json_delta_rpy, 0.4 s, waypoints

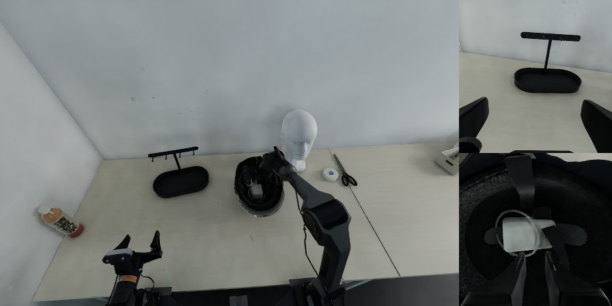R 421 -153 152, 28 10 -96, 95 9 29, 21. L 180 300 191, 97 2 -22, 4 -100 9, 98. Camera -87 -5 885, 68 -2 -73, -6 -100 -2

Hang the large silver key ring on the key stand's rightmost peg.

{"right": {"position": {"x": 26.3, "y": 2.5, "z": -65.7}, "rotation": {"roll": -4.0, "pitch": 6.1, "yaw": 0.1}}}
